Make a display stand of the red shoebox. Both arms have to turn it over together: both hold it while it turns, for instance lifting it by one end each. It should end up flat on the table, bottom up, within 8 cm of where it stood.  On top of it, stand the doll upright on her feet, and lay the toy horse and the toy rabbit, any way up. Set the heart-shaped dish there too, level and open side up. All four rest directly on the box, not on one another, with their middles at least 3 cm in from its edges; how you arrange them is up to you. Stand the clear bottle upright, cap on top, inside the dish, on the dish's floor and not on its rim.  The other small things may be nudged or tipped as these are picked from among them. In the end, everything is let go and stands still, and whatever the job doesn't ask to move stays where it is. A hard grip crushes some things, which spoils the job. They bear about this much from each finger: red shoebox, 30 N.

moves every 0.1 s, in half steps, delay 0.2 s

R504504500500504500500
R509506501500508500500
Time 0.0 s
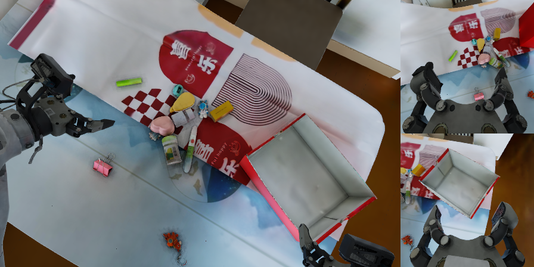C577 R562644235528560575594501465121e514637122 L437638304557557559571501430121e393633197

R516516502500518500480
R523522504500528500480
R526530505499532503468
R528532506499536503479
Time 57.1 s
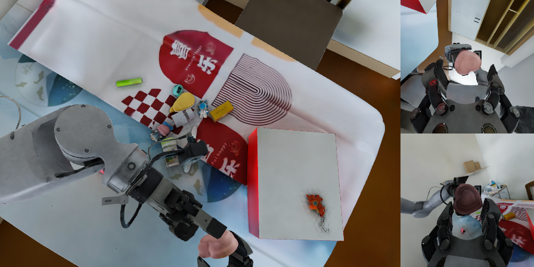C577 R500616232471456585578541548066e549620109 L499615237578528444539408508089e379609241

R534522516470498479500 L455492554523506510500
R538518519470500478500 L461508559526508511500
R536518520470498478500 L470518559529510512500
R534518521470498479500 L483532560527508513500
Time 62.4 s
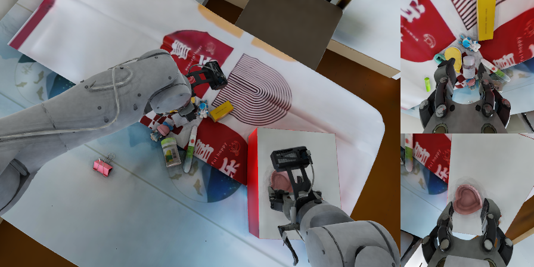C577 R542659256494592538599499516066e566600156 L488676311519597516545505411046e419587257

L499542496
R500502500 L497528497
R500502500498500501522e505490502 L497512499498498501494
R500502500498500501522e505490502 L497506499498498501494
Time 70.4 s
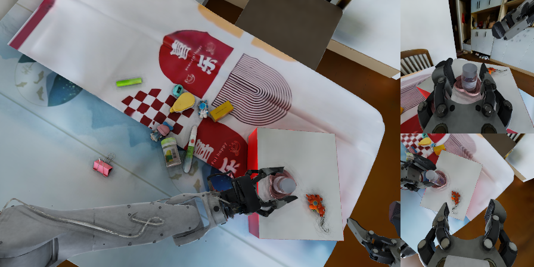C577 R577637244479568570596500529087e575587124 L545646259592480534535501406055e416621230

L493500498
L488496496
L472490494
L460484490
L451488496495496504500
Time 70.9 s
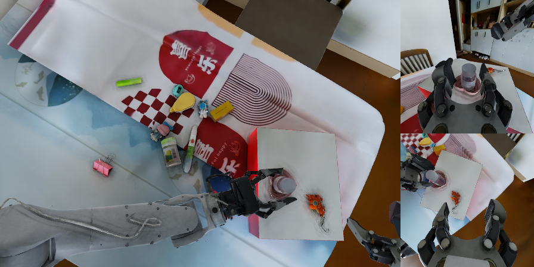C577 R577637244479568570596500529087e575587124 L543645258592480534535501406055e413621231

L449492503492494507500
L454504520485490512500
L459514538481486516500
L463520547479482517500e464502495
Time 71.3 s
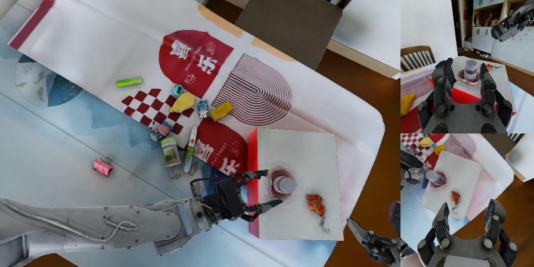C577 R577637244479568570596500529087e575587124 L534643257592486538538498407055e403621233

L466524550477480518500e474502493
L465528553475480518500
L466526554475480518500
L466526554476480520500
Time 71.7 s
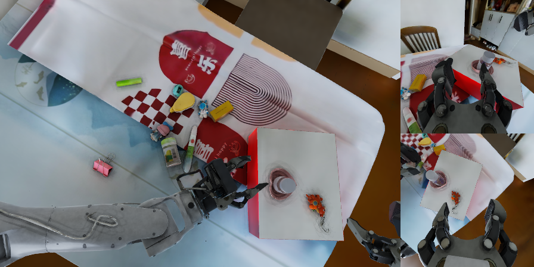C577 R577637244479568570596500529087e575587124 L526649268586509551552488415055e396620234

L469524553476482520500
L468520556477480518500
L466520556477480518500
L467524554478482520500
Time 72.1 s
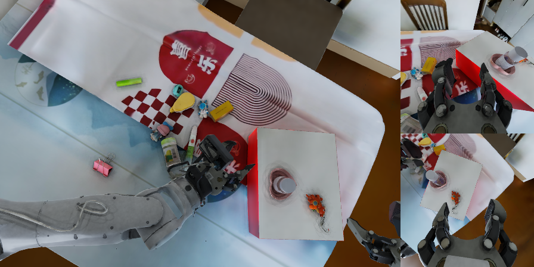C577 R577637244479568570596500529087e575587124 L520655277576529558564482425055e395619236

L467522558478480520500e514494509
L467522558478480520500e519494510
L470522555475480518500
L470522555475480518500
